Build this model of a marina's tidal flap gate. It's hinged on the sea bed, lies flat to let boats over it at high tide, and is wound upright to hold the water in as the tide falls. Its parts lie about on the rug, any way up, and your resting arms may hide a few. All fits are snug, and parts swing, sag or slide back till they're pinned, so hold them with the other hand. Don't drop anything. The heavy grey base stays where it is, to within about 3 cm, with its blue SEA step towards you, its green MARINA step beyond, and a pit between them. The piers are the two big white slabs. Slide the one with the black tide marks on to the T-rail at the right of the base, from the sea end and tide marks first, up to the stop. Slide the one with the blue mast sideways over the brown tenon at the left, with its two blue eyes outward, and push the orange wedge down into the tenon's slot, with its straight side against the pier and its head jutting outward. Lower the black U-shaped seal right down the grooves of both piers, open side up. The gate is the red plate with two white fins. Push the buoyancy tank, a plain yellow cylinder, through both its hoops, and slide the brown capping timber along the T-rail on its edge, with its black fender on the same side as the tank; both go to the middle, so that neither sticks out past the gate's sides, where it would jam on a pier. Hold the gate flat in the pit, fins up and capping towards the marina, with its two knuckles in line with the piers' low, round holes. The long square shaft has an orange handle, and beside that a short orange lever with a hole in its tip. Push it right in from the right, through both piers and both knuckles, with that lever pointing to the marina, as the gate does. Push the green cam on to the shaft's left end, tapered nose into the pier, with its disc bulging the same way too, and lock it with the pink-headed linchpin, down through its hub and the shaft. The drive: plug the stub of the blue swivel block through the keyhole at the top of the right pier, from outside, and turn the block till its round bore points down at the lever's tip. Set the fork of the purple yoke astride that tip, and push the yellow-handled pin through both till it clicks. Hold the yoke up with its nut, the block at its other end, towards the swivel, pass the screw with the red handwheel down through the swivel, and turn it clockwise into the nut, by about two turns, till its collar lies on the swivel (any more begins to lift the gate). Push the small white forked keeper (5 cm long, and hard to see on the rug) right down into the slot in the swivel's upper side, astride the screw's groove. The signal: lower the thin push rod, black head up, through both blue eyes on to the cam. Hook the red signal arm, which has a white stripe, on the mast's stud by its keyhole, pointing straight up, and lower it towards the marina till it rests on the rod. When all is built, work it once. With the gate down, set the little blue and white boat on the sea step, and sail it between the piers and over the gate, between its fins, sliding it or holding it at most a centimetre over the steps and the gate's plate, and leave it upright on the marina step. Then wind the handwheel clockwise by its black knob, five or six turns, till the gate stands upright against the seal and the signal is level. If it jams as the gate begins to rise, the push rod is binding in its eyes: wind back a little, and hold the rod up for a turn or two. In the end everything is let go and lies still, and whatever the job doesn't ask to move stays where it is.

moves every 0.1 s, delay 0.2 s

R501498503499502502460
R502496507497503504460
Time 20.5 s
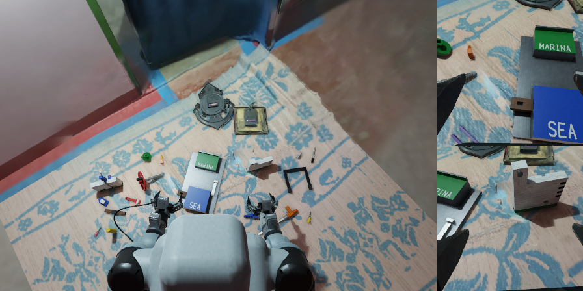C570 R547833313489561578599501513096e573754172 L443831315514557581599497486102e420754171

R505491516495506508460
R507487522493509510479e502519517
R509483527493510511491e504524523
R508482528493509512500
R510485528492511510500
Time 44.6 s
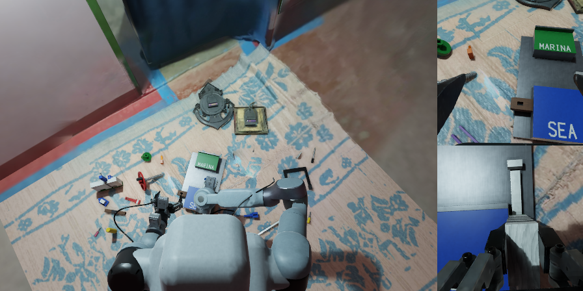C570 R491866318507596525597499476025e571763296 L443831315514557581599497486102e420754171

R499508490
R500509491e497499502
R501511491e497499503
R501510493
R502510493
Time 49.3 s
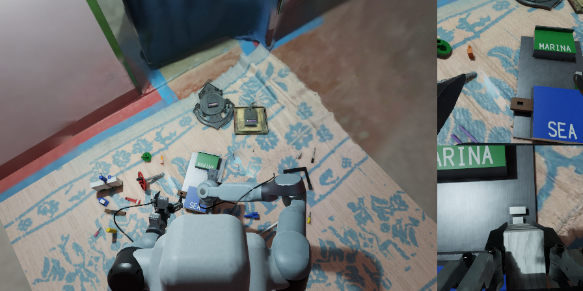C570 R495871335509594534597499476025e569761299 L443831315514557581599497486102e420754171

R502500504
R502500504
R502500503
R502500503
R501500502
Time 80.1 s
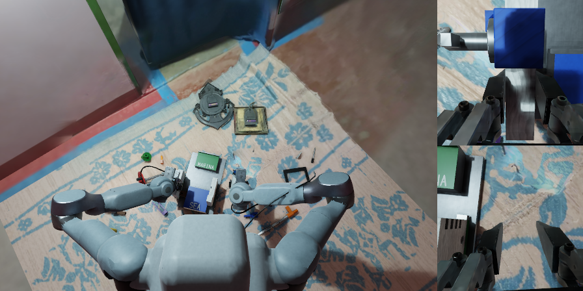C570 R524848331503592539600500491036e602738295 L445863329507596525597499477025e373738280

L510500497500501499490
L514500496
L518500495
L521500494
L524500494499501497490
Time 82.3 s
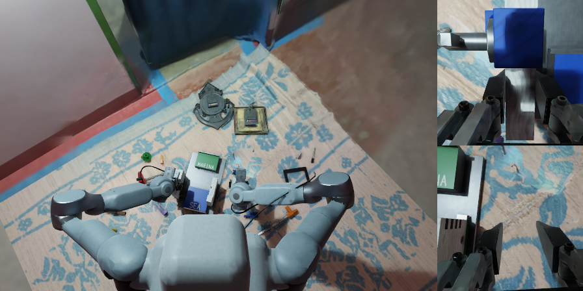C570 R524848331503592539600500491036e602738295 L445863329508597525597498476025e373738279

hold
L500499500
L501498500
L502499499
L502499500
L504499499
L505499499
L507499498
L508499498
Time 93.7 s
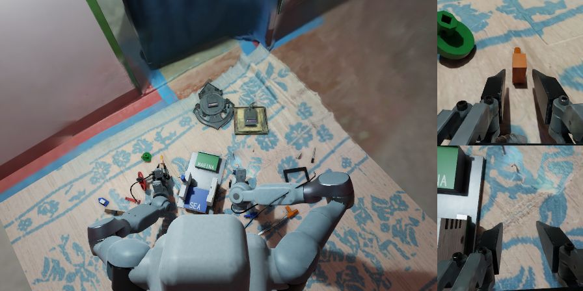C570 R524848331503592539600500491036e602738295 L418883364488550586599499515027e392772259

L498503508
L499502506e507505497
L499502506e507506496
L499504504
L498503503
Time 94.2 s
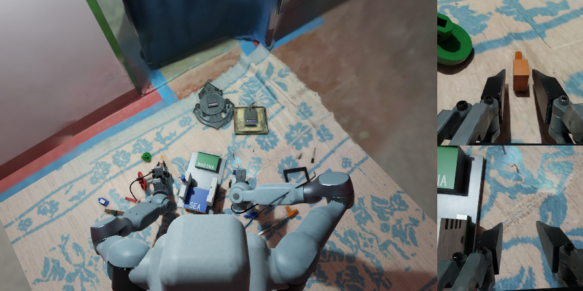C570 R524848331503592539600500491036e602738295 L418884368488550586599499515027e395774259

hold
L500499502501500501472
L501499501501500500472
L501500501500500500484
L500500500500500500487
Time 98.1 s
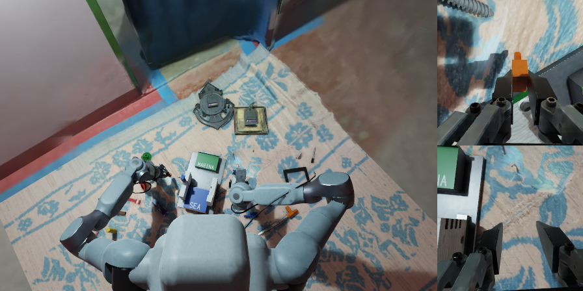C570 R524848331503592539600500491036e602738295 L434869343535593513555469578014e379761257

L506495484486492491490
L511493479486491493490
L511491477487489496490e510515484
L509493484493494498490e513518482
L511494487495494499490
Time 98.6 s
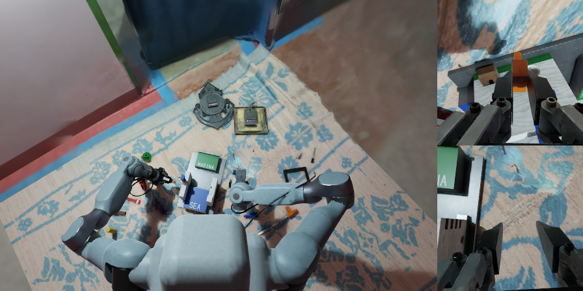C570 R524848331503592539600500491036e602738295 L438866332547588496537484591014e381763256

L510493486493493500490
L512492484494495500490
L509494487495496500490e511512486
L505496492497498500490e514514487
L506499496498497499490
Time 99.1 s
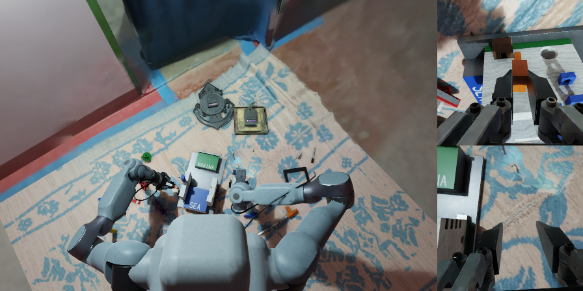C570 R524848331503592539600500491036e602738295 L444863325548587491528494596014e385768250

L504500495498497500490
L505501493498498500490
L506501493498498500490e509508493
L504500495e510508494
L504502497
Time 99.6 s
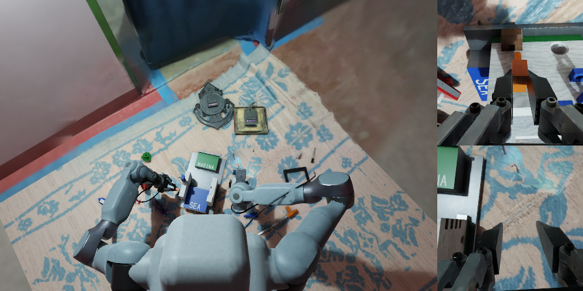C570 R524848331503592539600500491036e602738295 L445864323548587490524498597014e388771247

L501505499
L501504499
L500502499
hold
hold
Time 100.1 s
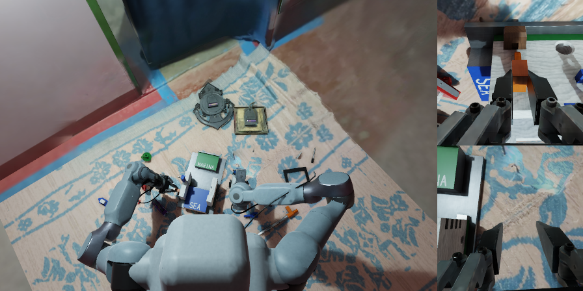C570 R524848331503592539600500491036e602738295 L446865322548587491523498597014e390773246

hold
L500502498498500500490
L500504497
L500505498
L501505499
L501504499
L501504500e507505499
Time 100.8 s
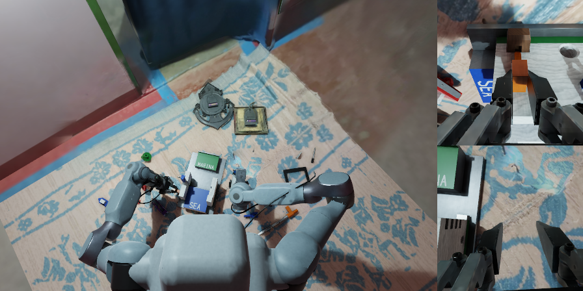C570 R524848331503592539600500491036e602738295 L446867321548587489523500597014e392774246

L500504500e508505499
L500504499
L500506499
L500509499
L500510499
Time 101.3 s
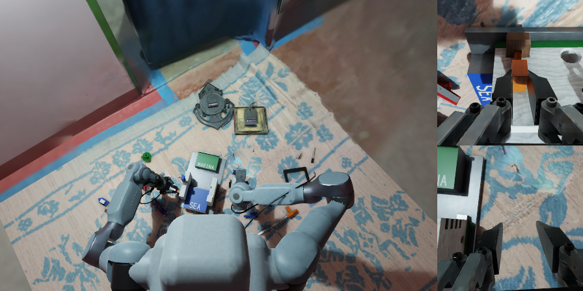C570 R524848331503592539600500491036e602738295 L447869321548587489523499597014e393776246

L500509499
L500508499
L500506499
L500505499
L500505499
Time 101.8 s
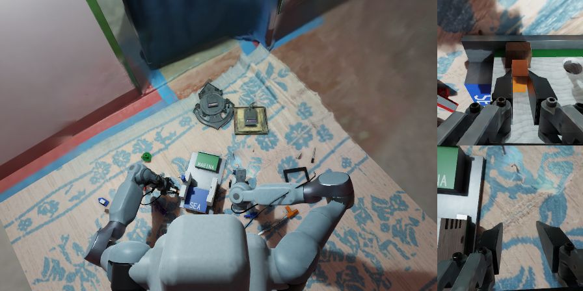C570 R524848331503592539600500491036e602738295 L447874321549587489523499597014e395776247

L500505499
L500505499
L499506498e506504499
L499506498e506504499
L500506499
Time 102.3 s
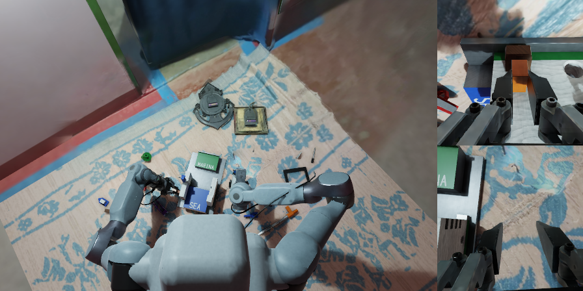C570 R524848331503592539600500491036e602738295 L447874322549587489524499597014e395777247

L499506498
L500500500500500500490
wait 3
L500501499
L499501499500499501490
L499502498
L498503497
L498504496499500501490
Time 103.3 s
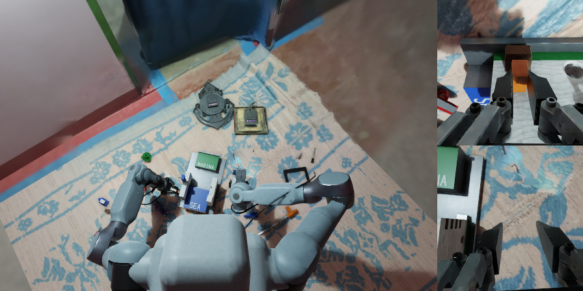C570 R524848331503592539600500491036e602738295 L447874321549587489523499597013e396777247

L497505495
L498506497
L499507498
L499506499
L499505499
L499505499
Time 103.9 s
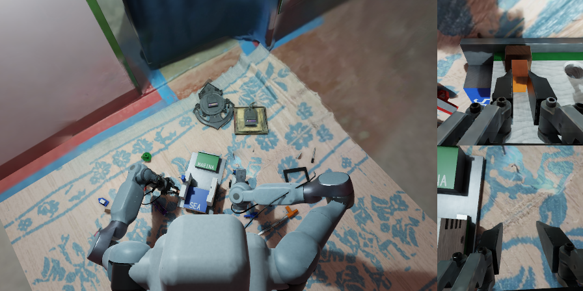C570 R524848331503592539600500491036e603738295 L447875322549587488524500597013e397777247

L499505499
L499505499
L499505499
L499505499
L499505499
L499505499
L499505499
R507503499500499500507 L499505499500499500514
R514505498499498500507 L499505499500499500512
R527509496498498499505 L497501499500499500509
R533511496497497499500 L496493500
R530510497498498499500 L496492501
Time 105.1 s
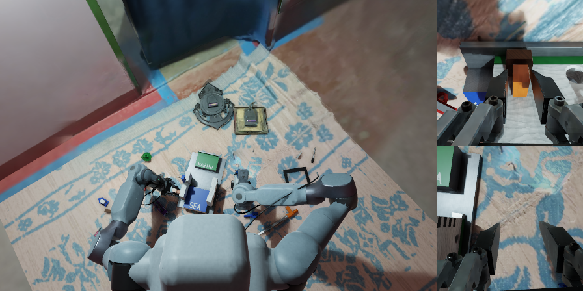C570 R528850331502592538600501493042e606736292 L447876321549587489523500597024e396777247

R531509498498498499500e517494481 L493487503
R532510496497497500500e518493479 L490482502
R536512497 L488480504
R534511498498498499500 L491482500502500501500
R535513494497497499500 L492485496502499502500
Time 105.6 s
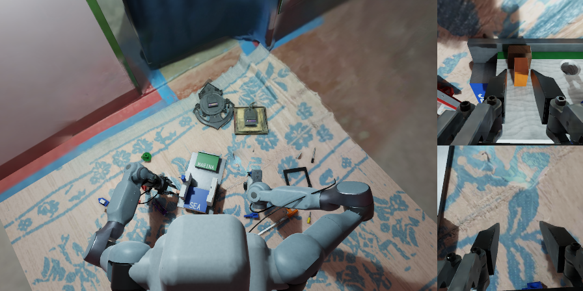C570 R544855330500594535600500498043e615731284 L442869322549587489523500597024e393775245

R536511497498498499500 L494486494502499502500
R536511497498498498500 L498492486505499503500
R536512497497498499500e511495482 L501499478507499505500
R535511497497498499500e510496482 L503502471506500505500
R537511497498498499500 L504498472506504505500
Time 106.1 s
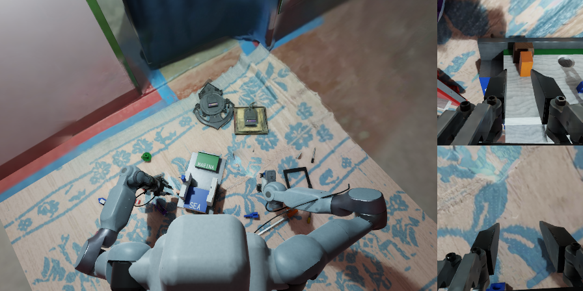C570 R560861327499596529600500504043e621727277 L439866316543590496521494598024e388772236

R535511497498498499500 L501496471507507506500
R537512495497498498500 L503495473507507505500
R536512496497498499500 L503493473506509504500
R537511497498498499500 L501490474505511505500
R537511497498498499500 L501490477505511505500
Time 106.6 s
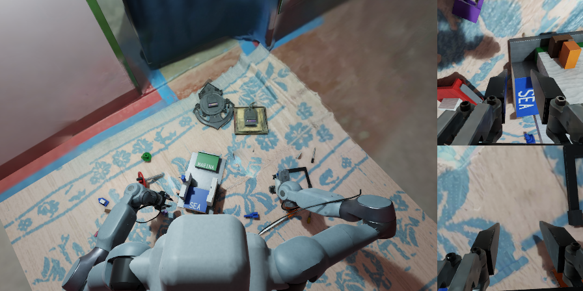C570 R578867326498597525600499509043e625724270 L439864302533595503534485593024e382764222

R535511496497498499500 L502488481504512503500
R532509498498498498500e503501491 L500488484503512502500
R528507498499499498500e503502491 L499489489503510502500
R521507497498500500500 L500491491502507501500e495491494
R516505499 L500490492502508501500
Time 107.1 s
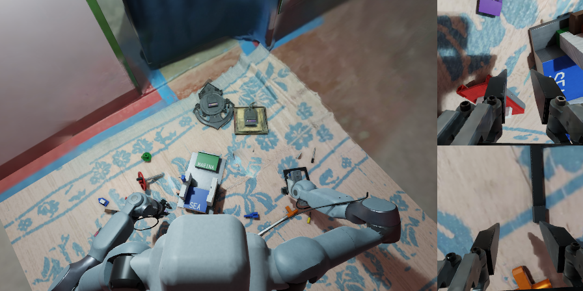C570 R592872324499598521599499513043e626723268 L439860293528596503552482584024e376757217

R513503500 L498490493502508501500
R510502499500499499500 L498491494502507501500
R509503498 L499492495502506501500
R508503498 L500492496502506501500
R506502498 L500495498501504500500
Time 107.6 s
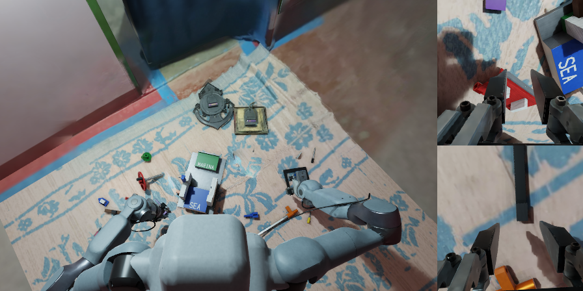C570 R597873324499598520599498514043e626723267 L438856290526596503562481576024e373753216

R503501498 L500495498501504500500
R502500498 L499495497501505501500
R502500498 L500494497501504501500
R502501498 L501496497
L500498498
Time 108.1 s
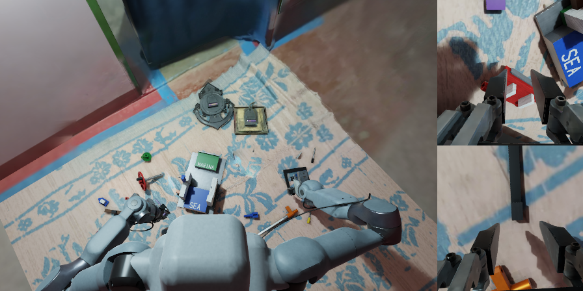C570 R598873324499598520599498514043e626723267 L438854289525597503567480571024e371750216

hold
hold
hold
hold
hold
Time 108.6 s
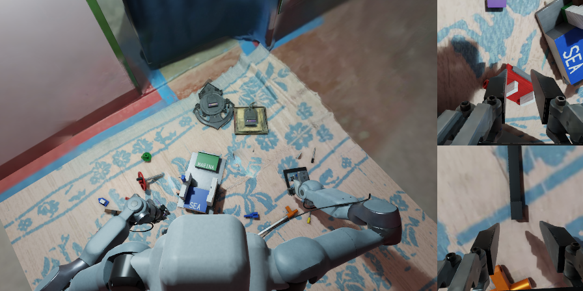C570 R598873324499598520599498514043e626724267 L437854288525597503567480571024e371750216

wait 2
R501506501499500501488
R501512503499500502488
R502517504499500501491
R502518503
R502516503500500501500
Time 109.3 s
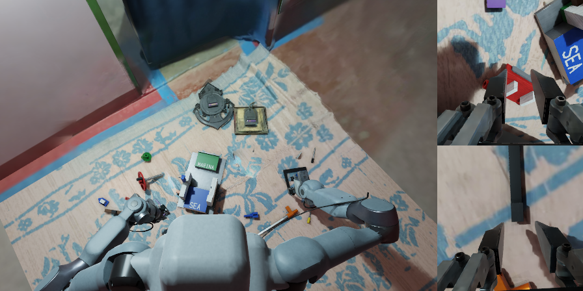C570 R598878325497598519599500515031e625726269 L437853288525597503568480571024e371750216

R502510502
R503507501
R500507502
R498508502
R500508502
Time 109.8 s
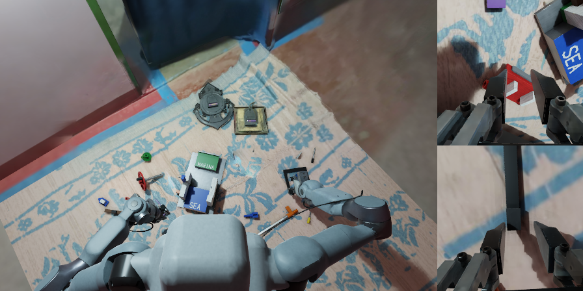C570 R598883326496598519599501515031e623730271 L437853288525597503568480571024e371750216

R500505501
R500505501
R499506501
R498505501
R499502501
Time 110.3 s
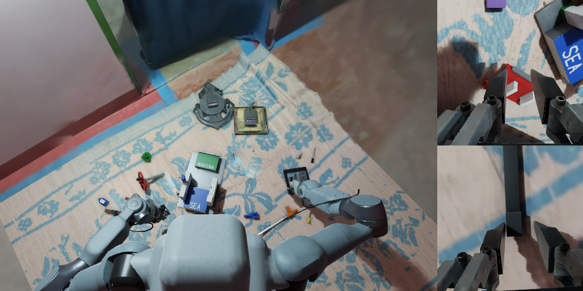C570 R598886326496598519599501515031e621732273 L437853288525597503568480571024e371750216

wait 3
R499501500
R499502500
R500503500
R500503500
R500502500
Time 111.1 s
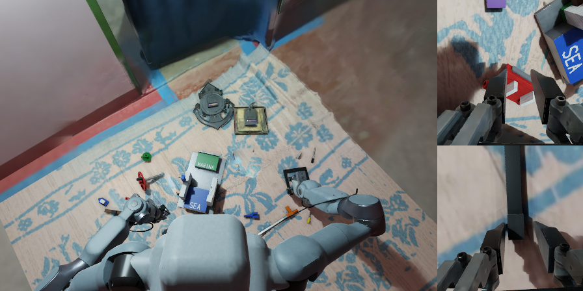C570 R598887327496598519599501515031e621733273 L437853288525597503568480571024e371750216

R500500500
hold
R500499500
R500498499
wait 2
R501498502
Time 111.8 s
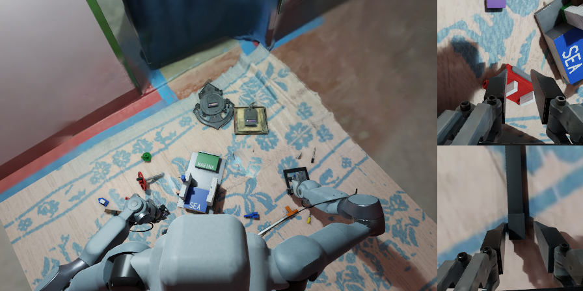C570 R598887326496598519599501515030e621733273 L437853288525597503568480571024e371750216

R502496503
R501497502501501500470
R500498501501501500470
R500500500500500500481
R500500500500500500486
R500500500500500500486
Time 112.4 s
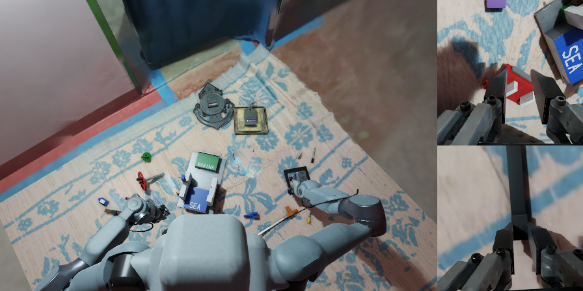C570 R598886327496598520599501514015e621732273 L437853288525597503568480571024e371749216

R500500500500500500486
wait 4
R500495500 L506497503501499497517
R500489500 L511494505502497495517
R496481504500501502490 L520488509504494493511
R490475507501503504490 L528483512506492490500
R490480507501503503490 L523486508505494492500
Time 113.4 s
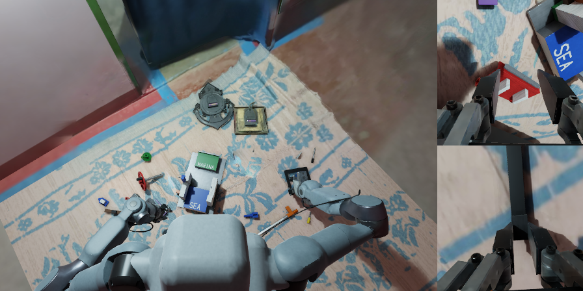C570 R598881326495598519599502513015e623729271 L443850292533594509561472574040e372749214

R484481507501504506490 L521487507504494493500
R477478509502506509490 L527484511505492490500
R480478511502506508490 L525485510505493491500
R477479511501507509490 L524488511505494492500
R474477511501508511490 L529487514507494491500
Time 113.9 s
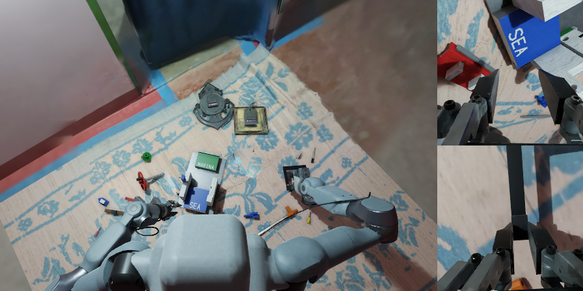C570 R591872329487597521599512504015e626725267 L454843296544588521547458577040e375751208

R476478511502507510490e505497489 L527488513506494492500
R477480511502506509490e504498489 L528492512506496493500
R475480509501507510490 L531494516507497493500
R475479509501508510490 L533495517507496492500e525521491
R486487506501504506490 L519499510504497495500e517513493
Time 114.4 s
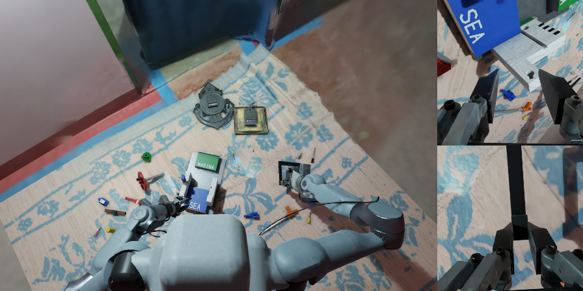C570 R577861334472592526594532490015e628722263 L470837306553576538532441574040e383757203

R485487506502504506490 L519499509504498496500
R481483508501506508490 L525498516507497495500
R476479510501507509490 L533497517508497493500
R484486507501504506490 L520500509504498495500
R484486507502504506490 L520500510504498495500
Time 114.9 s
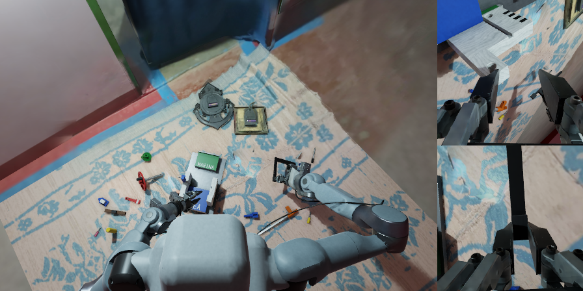C570 R568853337463588530588544481015e629721261 L483835313558566549522430568040e393765202

R481482509501507508490 L526498516507497494500
R475479510501508510490 L533497517507497493500
R484486507501504506490 L520500510504498496500
R485487505501504506490 L519499512504497495500e520511499
R480482508502507509490 L524497517506496493500
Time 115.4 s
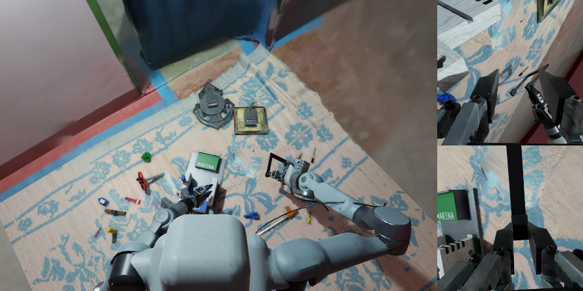C570 R559846340455582535579555473015e629720260 L494833321561554558512421561040e403772202

R475478509502507510490 L530496518507495492500
R474477509501508511490 L528497518507495492500
R473476511502508511490e500505493 L529496518507495492500
R476479509502507509490e500506494 L524498516506496493500
R475479508501507510490 L518499511504497495500
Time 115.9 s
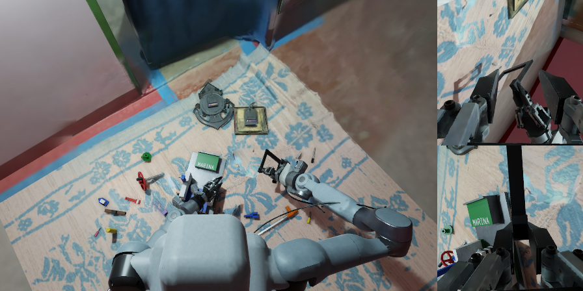C570 R548836344447573543565567465015e630721259 L506829330561538569497413550040e413777203

R474477510501508511490 L512501508502498497500
R476479509501507510490 L511500507502498497500e500505511
R474479508501507510490 L506500504e493502511
R473477510502508511490 L503503499
R474478508502506510490 L501502499
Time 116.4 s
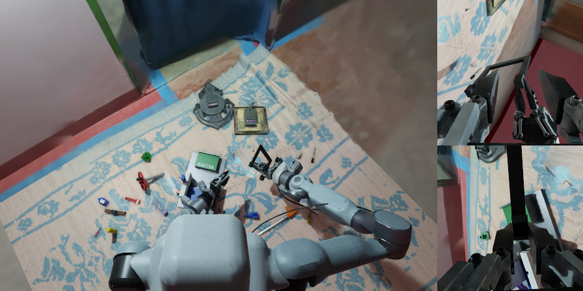C570 R537827349442563552547578457015e629723258 L512828335560530574489411545040e418781206

R474479507501507509490
R473477510501508510490 Le492500507
R473477508501506510490e496516497 Le490500508
R479481507501506509490e496516495
R483485506501506508490
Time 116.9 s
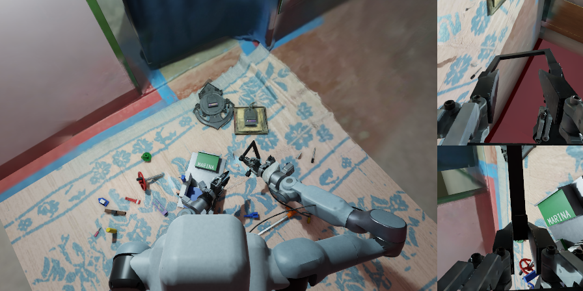C570 R524815353440551561526585454015e628727259 L512829335560530574489411545040e416781208

R484487504501504506490
R487489504501503505490
R490490504501502504490
R493493503501502503490e497511493 Le493500505
R494494503501502502490e497513491 Le493499506
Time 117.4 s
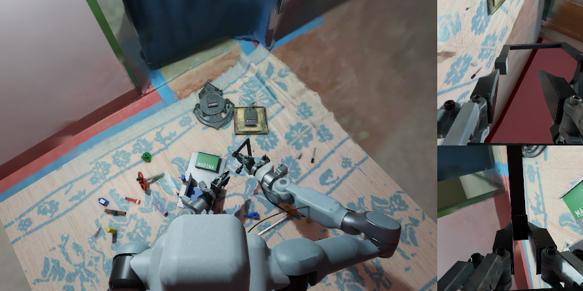C570 R517810355440544566514588454015e626732257 L512829335560530574489411545040e414781209

R494495502500502502490
R494493503500502503490
R494493503500502503490
R494494502
R496495501e498508494
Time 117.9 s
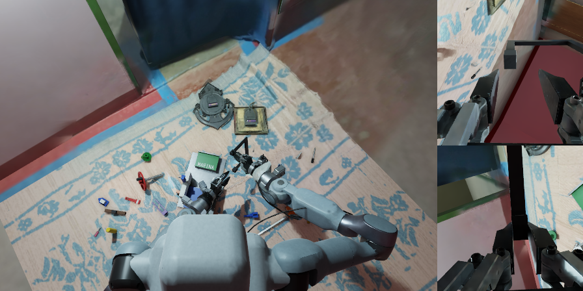C570 R515808356440542568509588453015e625736256 L512829335560530574489411545040e413781210

R498497501e498508493
hold
R499499501
hold
hold
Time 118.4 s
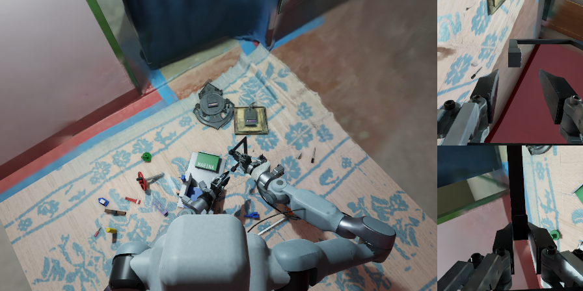C570 R514807357440542568508588453015e625738254 L512829335560530574489411545040e413781211

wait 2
L504502505500500500490
L507505510500501499490
L509506512500501499493
L508507511
L509505509
